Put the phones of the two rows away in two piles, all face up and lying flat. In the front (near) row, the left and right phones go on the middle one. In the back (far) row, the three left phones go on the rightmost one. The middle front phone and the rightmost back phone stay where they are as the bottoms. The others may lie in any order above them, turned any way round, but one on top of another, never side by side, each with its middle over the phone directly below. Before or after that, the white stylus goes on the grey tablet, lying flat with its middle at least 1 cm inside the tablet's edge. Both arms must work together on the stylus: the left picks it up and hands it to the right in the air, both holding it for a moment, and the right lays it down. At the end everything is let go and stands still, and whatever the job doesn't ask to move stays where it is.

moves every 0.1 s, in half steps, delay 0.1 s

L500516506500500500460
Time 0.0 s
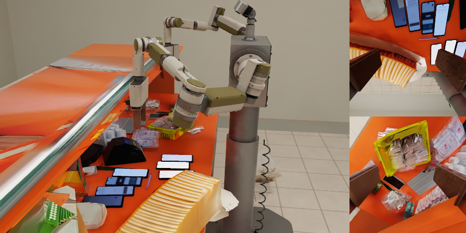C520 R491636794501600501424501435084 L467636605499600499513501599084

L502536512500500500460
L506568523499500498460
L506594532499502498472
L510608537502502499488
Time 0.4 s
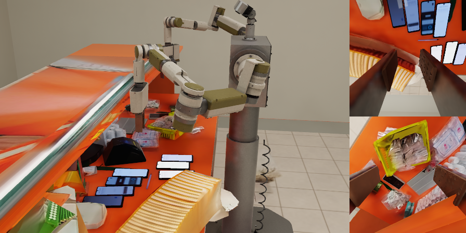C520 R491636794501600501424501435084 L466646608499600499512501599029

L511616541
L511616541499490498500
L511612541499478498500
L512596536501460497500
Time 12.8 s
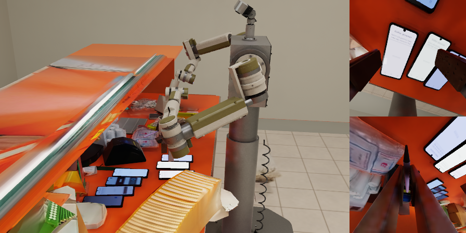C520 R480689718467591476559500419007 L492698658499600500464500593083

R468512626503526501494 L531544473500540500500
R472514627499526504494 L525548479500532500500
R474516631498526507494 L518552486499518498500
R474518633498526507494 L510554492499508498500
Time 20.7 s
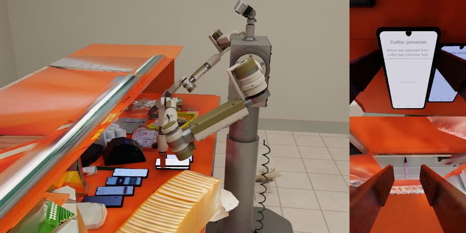C520 R461703818434575508488500401040 L487715675500600500504500600080

L501514502
L500506500
hold
hold
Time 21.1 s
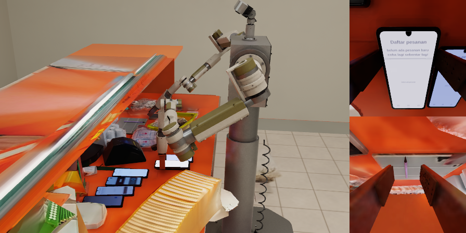C520 R461703818434575508488500401040 L486717675500600499504501600080

hold
L500500500500500500514
L500500500500500500505
hold
hold
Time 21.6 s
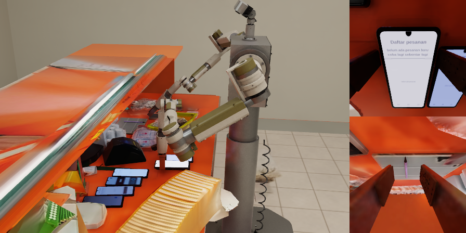C520 R461703818434575508488500401040 L486717675500600499504501600086

hold
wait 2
L503488501
L503474503
L514476510
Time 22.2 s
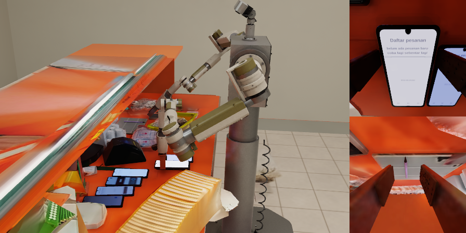C520 R461703818434575508488500401040 L487717675500600499504501600085

L524482515
L547492527
L562498536
L586500552
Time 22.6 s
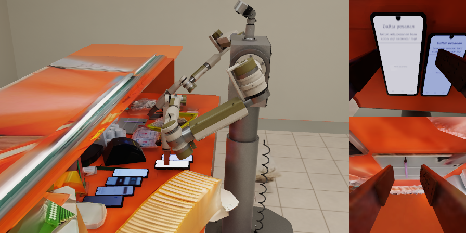C520 R461703818434575508488500401040 L493712679500600499503501600085

L602500559
L602500561
L602500561
L586500550
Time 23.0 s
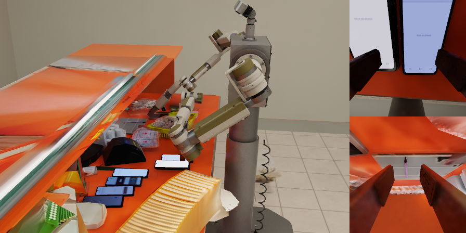C520 R461703818434575508488500401040 L511712689499600499503501600085

L573500541
L552506529
L539512523
L521520512
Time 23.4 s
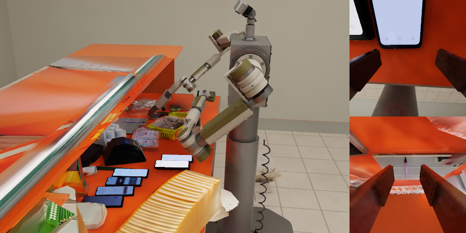C520 R461703818434575508488500401040 L527713699500600500504500600085

L510524505
L503514501
hold
hold
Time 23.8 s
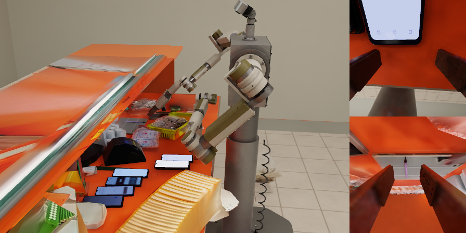C520 R461703818434575508488500401040 L529716700500600500504500600085

hold
L503508503
L506514506
L501514504
L492510501
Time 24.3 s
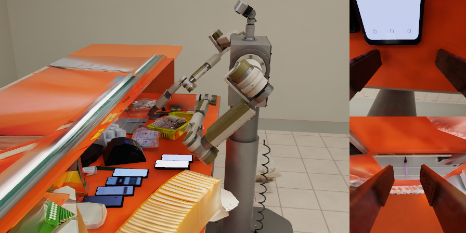C520 R461703818434575508488500401040 L529718700500600499504501600085

L479506501
L469502502
L460500500
L458500501
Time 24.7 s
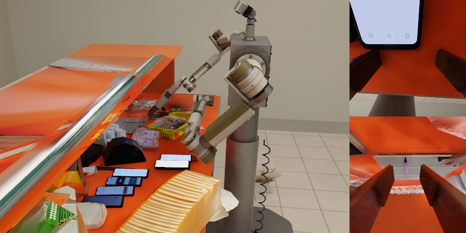C520 R461703818434575508488500401040 L525720701501600500504500600085

L460498500
L464498499
L479488501
L496476499
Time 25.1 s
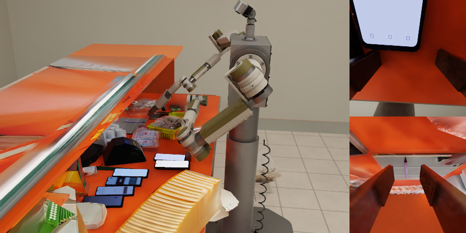C520 R461703818434575508488500401040 L518719701500600500504500600085

L502464499
L503454501
L488464502
L473480501
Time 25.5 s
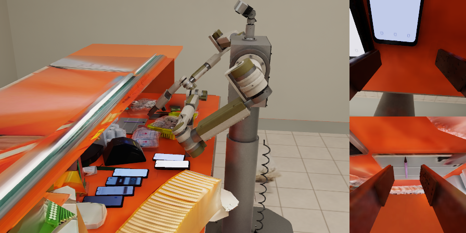C520 R461703818434575508488500401040 L517712701500600499504501600085

L449490498501502502500
L428496498501504502500
L406500497500506500500
L385500496500506500500
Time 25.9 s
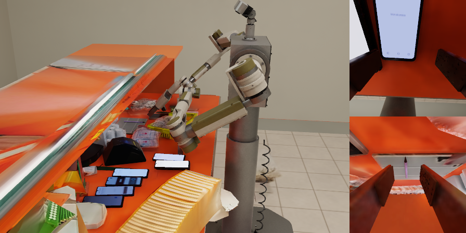C520 R461703818434575508488500401040 L506710701500600500507500600085

L385498496499504503500
L400498497499504503500
L426498499500504500500
L444498497
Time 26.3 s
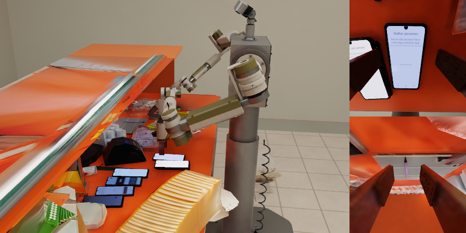C520 R461703818434575508488500401040 L485710700500600500511500599085

L466504499
L483512499
L494508502
hold
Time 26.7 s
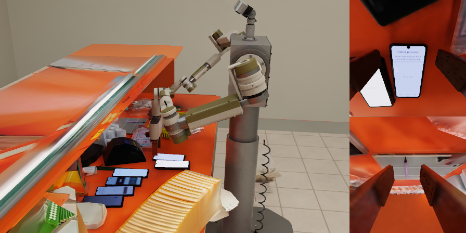C520 R461703818434575508488500401040 L477711700499600500512500599085

hold
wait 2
L502508499
L504514499
L504516499
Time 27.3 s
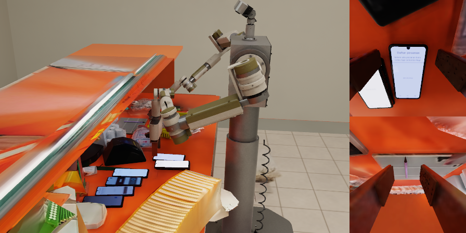C520 R461703818434575508488500401040 L477712700499600500512500599085

L500516500
L500518500
L500516500
L502516499
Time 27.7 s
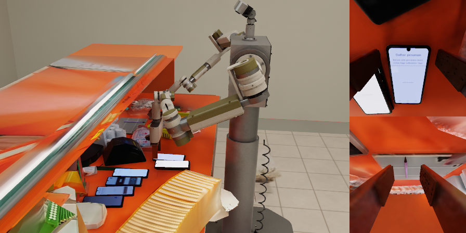C520 R461703818434575508488500401040 L477715700499600500512500599085

L502516499
L500516500
L500514500
L503508501
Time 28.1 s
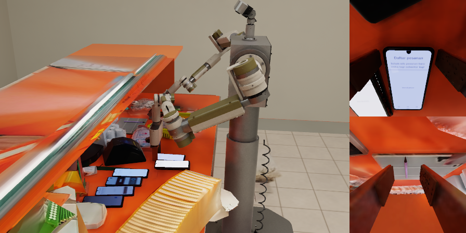C520 R461703818434575508488500401040 L477718700499600500512500599085

L501502502
hold
hold
hold
L500500500500502500460
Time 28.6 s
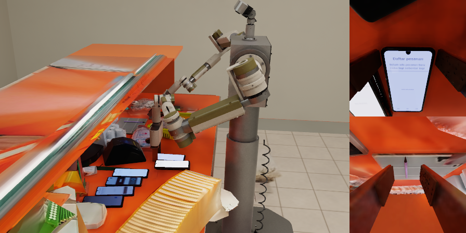C520 R461703818434575508488500401040 L477719700500600500512500599085

L500500500500502500460
L499500498500500500460
L500500500500500500460
L500500500500500500460
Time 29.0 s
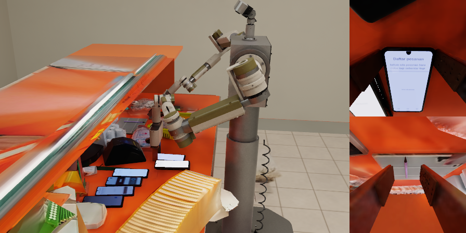C520 R461703818434575508488500401040 L477719700499600500512500599077

L502482499
L503466501
L501462496
L502466487
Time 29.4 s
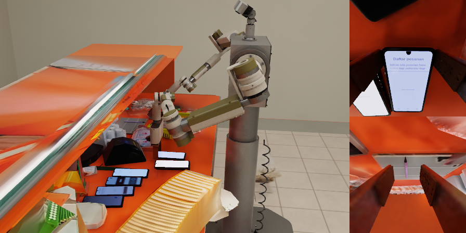C520 R461703818434575508488500401040 L478716700500600500512500599077

L505478469500498500490
L508494455500494500490
L510500429500492500490
L515500411500492500490
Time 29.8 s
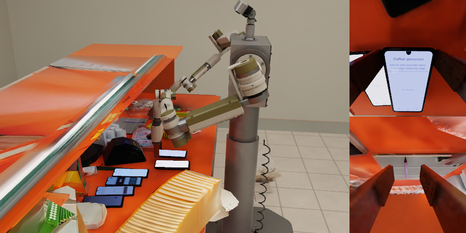C520 R461703818434575508488500401040 L479711693500600500509500600077

L513502418500492500490
L510502434500492500490
L505508456
L503514478
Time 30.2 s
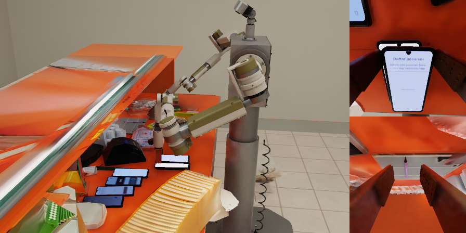C520 R461703818434575508488500401040 L482711678499600500504500600077

L501516491
L499516498
L500508500
hold
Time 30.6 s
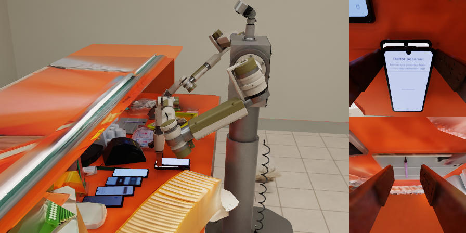C520 R461703818434575508488500401040 L482714676500600500504500600077

hold
hold
L500500500500500500514
L500500500500500500507
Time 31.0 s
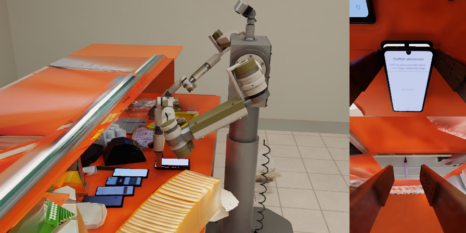C520 R461703818434575508488500401040 L482714676500600500503500600078

L500500500500500500505
hold
hold
hold
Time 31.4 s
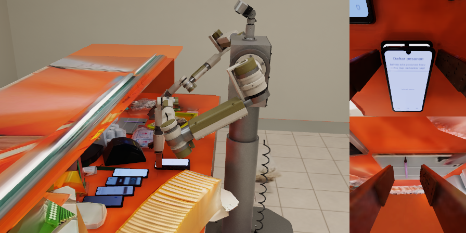C520 R461703818434575508488500401040 L482714676500600500503500600085

hold
L497486499
L497472499
L485474494502500508500
L471482488504500513500
L453488478507500521500
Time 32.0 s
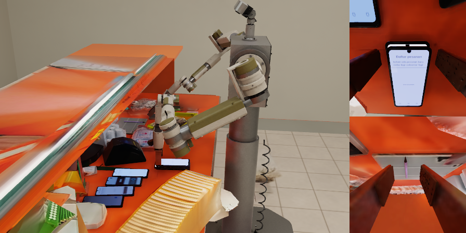C520 R461703818434575508488500401040 L481710675496600501504499600085

L436492473509500529500
L419492466510502537500
L413492459511502541500
L407494453512500536500
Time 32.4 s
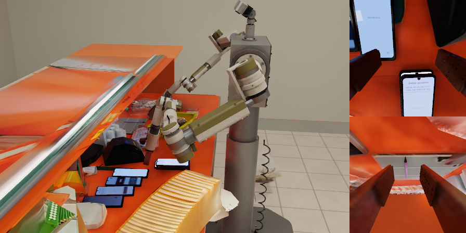C520 R461703818434575508488500401040 L465707670472596509506493600085

L402496450511500532500
L395498448506500525500
L394500446503500516500
L394498446502498508500
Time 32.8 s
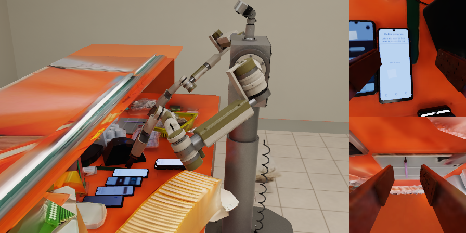C520 R461703818434575508488500401040 L444707661453587516509487599085

L399498449
L415498460
L436500471
L453514480
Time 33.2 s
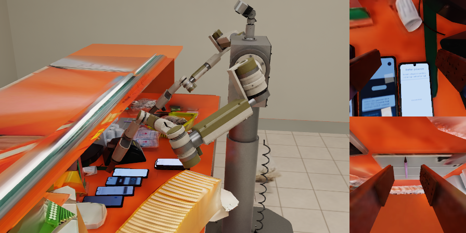C520 R461703818434575508488500401040 L426707652451586516509486599085

L465526484
L482530491
L497530497
L500518500
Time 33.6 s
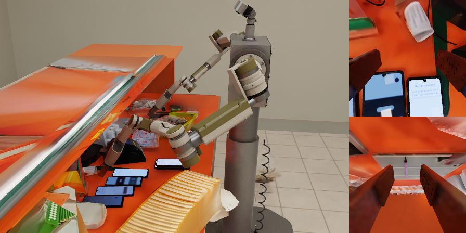C520 R461703818434575508488500401040 L418711648450585516508486599085

L500506500
hold
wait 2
L504508501
L508516499
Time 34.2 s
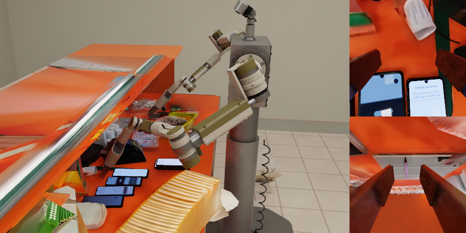C520 R461703818434575508488500401040 L418713648451585516508486599085

L510516499
L509514501
L519508500
L529502499
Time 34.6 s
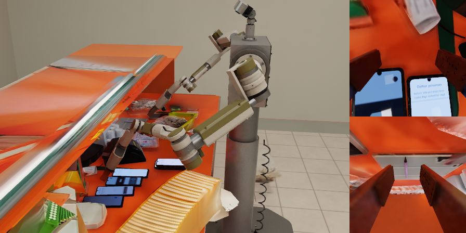C520 R461703818434575508488500401040 L420716649450585516509486599085

L535500499
L539502498
L540502500
L539500498
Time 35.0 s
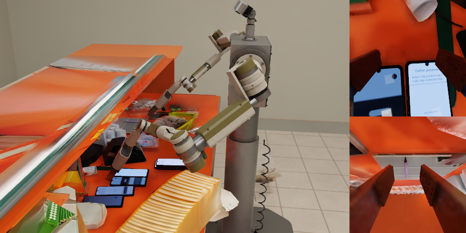C520 R461703818434575508488500401040 L427716649450585516509487599085

L525498498
L508496499
L489482499
L477472499
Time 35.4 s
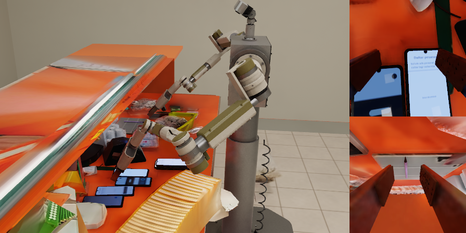C520 R461703818434575508488500401040 L432715648451586516509486599085

L491476497499500496500
L513486494498500492500
L540494487496498487500
L560500484494498483500
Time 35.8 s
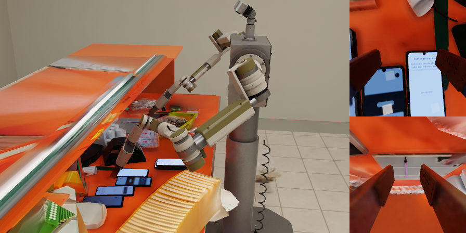C520 R461703818434575508488500401040 L433712647455588515508487599085

L582504479493498479500
L597506474490496476500
L601506475489496474500
L603506475491496471500
